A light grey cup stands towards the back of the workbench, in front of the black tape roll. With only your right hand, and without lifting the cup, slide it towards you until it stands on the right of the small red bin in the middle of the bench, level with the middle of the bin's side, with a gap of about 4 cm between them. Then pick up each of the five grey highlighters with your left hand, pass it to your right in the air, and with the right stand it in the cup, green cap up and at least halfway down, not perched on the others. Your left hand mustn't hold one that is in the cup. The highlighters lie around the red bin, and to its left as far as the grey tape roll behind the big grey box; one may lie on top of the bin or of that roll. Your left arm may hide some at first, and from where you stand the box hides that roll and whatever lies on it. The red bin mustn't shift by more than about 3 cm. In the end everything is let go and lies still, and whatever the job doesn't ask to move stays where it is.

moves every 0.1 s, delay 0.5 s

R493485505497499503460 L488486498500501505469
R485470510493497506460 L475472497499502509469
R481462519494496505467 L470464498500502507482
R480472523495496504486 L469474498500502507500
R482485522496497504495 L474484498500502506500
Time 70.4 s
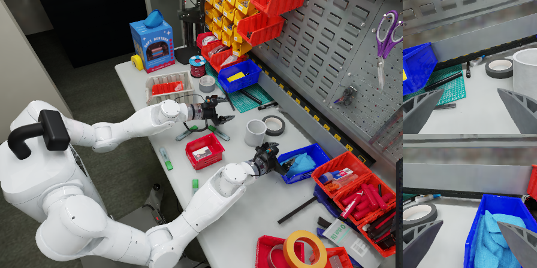C551 R584705392579525555557501418077e467707303 L534704451589526537530525408077e392709416

R483488522495497505500 L470487502503502509500e472444567
R482492524494496506500e525472497 L468488502503502511500e474438558
R489493517496497503500e523475488 L477490503503501508500e483454537
R494499509493497503500e526468486 L482489505503502507500e488459526
R489501514493496506500 L483494499500503509500
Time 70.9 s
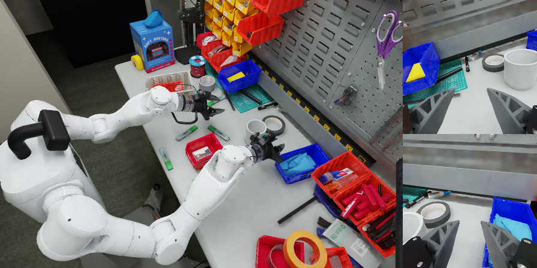C551 R576695399573540555561498421030e472702307 L521695448586541532523524406047e387701428

R496496508494498502500 L489492503501501505500
R496499508494497503500e516471496 L492492502501502505500
R495503508493496506500e518462495 L489497498499503509500e495457514
R500498503495498502500 L493493505501501505500e496463511
R500499503495497503500 L495492507502501505500
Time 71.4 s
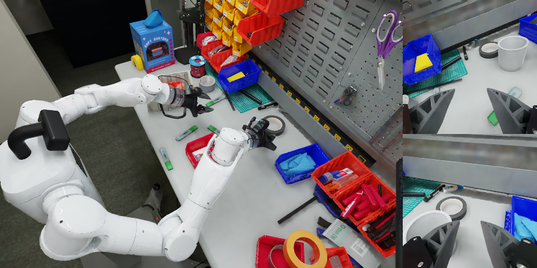C551 R568693408564553556566498425029e481690306 L509693447579555528514527405047e379680447

R497504505494496506500 L492498501499503509500
R501498501495498503500 L496494502500502505500e499467504
R501500501495497504500e507468500 L496493505501502505500
R498503503494495507500e507459503 L493498501499504509500
R502501501493495506500 L493495503499503510500e503451497
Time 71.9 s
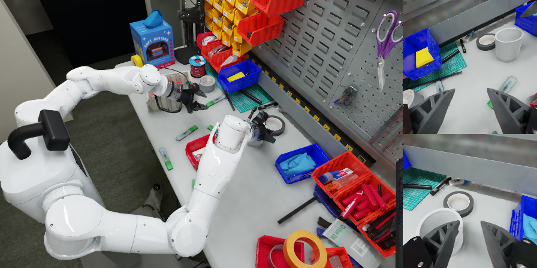C551 R565694412556563555571498430029e488675305 L505692446573564524507528404047e377663453

R502503501493495506500 L494493505500503510500e504448494
R502503500495498503500 L498492505501502505500
R505500496 L500494505
R501501498e500492499
Re500493499
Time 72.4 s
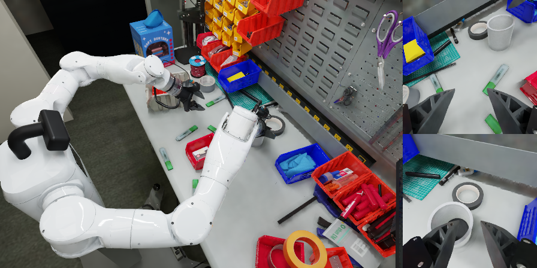C551 R563695414543573553577500437029e492660307 L501693445564575517497524403047e377648454

R502499498
hold
hold
hold
R504506503 L501502504505506502500
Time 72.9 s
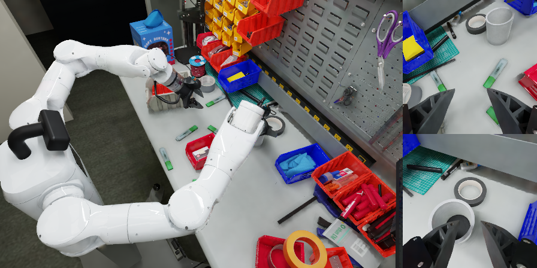C551 R563696414540577551579500438029e492651310 L500691446560578516494525403047e378637452

R508514507 L503504508510511504500
R507520507 L503505511512512505500
R506524505e498498510 L503504511512513505500e506473491
R505524504e499497508 L502504511512513506500e506470489
R505521501 L502502515513512506500
R502512500500500500470 L503503513512512505500
R500507500500500501470 L503504512512513505500
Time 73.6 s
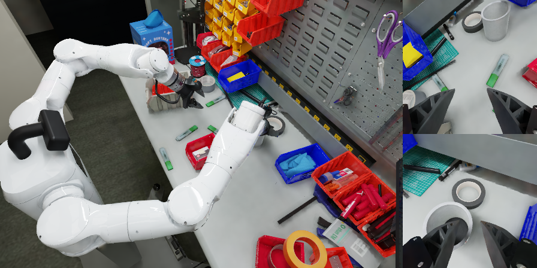C551 R566699417541576551579499438029e492651312 L501692449559579517480535409047e380634451

R500503500500500501485 L503505512512513506500e510482489
R500502500499500500493 L503504512512513506500e511483488
R493502489499500500493e503492483 L502503513512513506500
R487502477500500500493e504492466 L502504512511513506500
R485503467 L503504511511512506500
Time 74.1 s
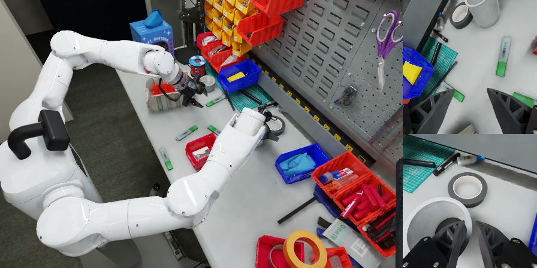C551 R568707418540576551579500438007e491651313 L503695454556581520455550426047e384624447

R481503469 L503504511510512505500
R484502481 L502503507506508503500
R484502480 L501503508507507504500
R481502473e496494467 L503504508509511505500
R485502478e496492475 L502503507506508504500
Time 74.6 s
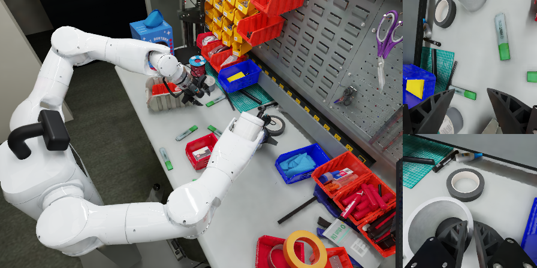C551 R565707409541576550578499437007e492649304 L504697459552582523433556451047e389618442

R484502479 L501503508506508504500
R481502474 L503504509509511505500
R485502479 L502504507507508504500
R482502481 L502504506506508505500
R477502476 L502505508508511506500
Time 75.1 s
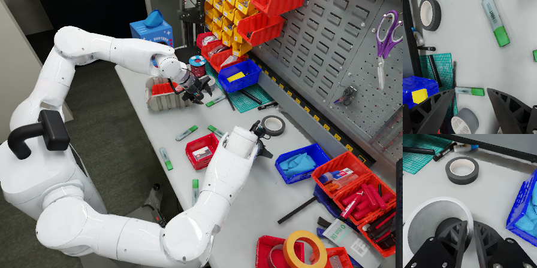C551 R558707397541576551578500438007e491648287 L505699462550583524422556471047e393617440

R482502480 L502505507506508504500
R480502482 L501506507506508504500
R475502478e487497475 L502506508508511506500
R480502483e489496481 L501505506506508505500
R480502485 L502505507506509505500e506505500
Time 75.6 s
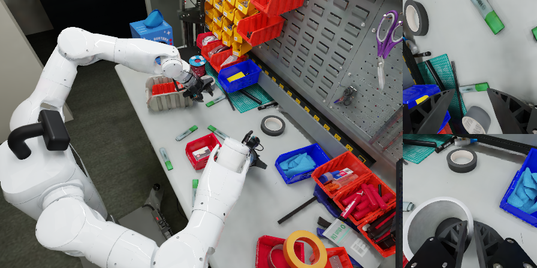C551 R550707385541576551578499438007e487648274 L507700466548584527414551494047e396616438

R476502482 L502507509508512506500e508506499
R477501484 L503508509509513507500
R479501488 L503508509510514507500
R483502491 L504508510509514507500
R485502493 L503508510509514508500
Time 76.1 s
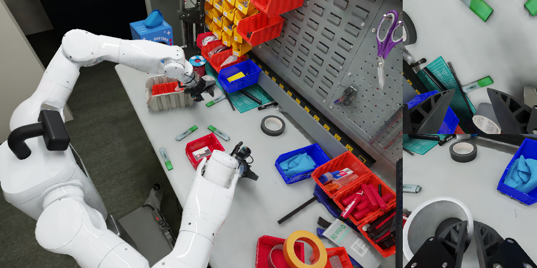C551 R541707375541576551578499438007e482648263 L508702469545584529411543515047e400617436

R488501495 L503508510509514508500
R490501496 L503508508509514508500
R491501496 L503508508509514508500
R492501497 L503507506508513507500
R494501498 L501505504504507504500
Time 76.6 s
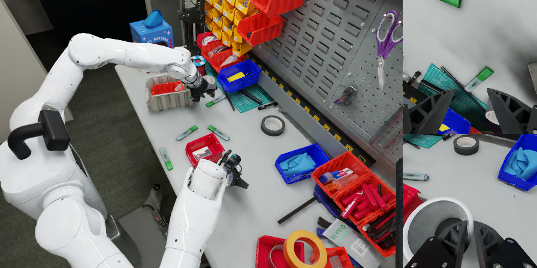C551 R532707369541576551578499438007e476649255 L509705474542585531414526544047e405619433

R494501498 L501505504505508505500
R493501497 L502506505507513507500
R495501498 L501505502504508505500
R497501500500499501519 L500505503505508505500
R498501500499500501519 L502506503507513507500
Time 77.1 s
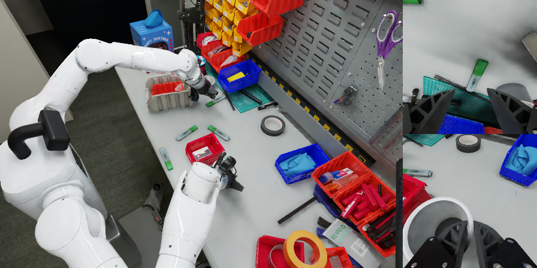C551 R528707367541576551578499438007e474650252 L511708477539586534424509565047e409621431

R500501499499500500514 L501506502504508505500
L500503501
hold
hold
hold
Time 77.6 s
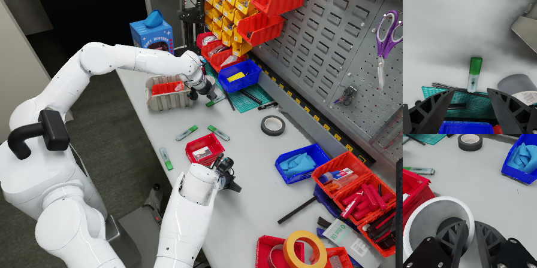C551 R527707366540577550578500438023e473650252 L512710478536586535440493579047e412622429

R499489501 L502512507
R498478502 L505524513
R499471505499494495500 L505531514
R498473506497487490500 L505530512
R496479505495486489506 L504524508500500500488
R495484505495486490506 L503519506500500500488
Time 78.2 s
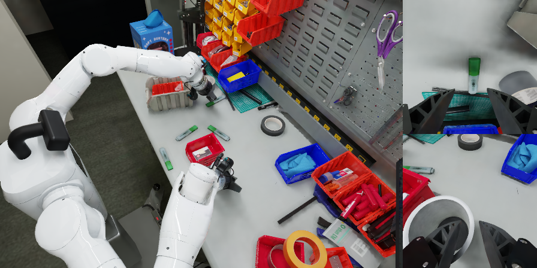C551 R526707366539577550579500438025e474650252 L512712479536586536441491580047e414625429

R495486506495485490500 L502510503500500500460
R495486505495486489500 L501505501500500500465
R494486505495486489500 L500501500500500500478
R493486506495486489500 L500501500500500500478
R494487506495487489500 L499490492500500500478
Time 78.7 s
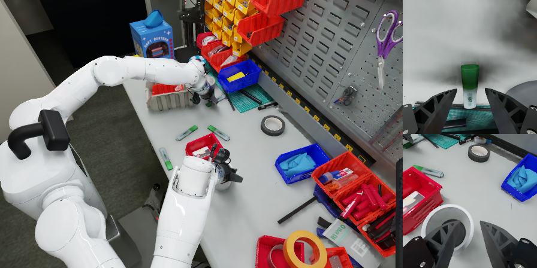C551 R525695368541575553588483456030e473648251 L515724485536586536441491580036e418634429

R493488506495486489500 L497478485
R493490506496487491500 L500471478497498498490
R494491505496490492500 L501471474493495497490
R496492504496492493500 L500475474492494497490
R494492505497491492500 L500476473493494497490
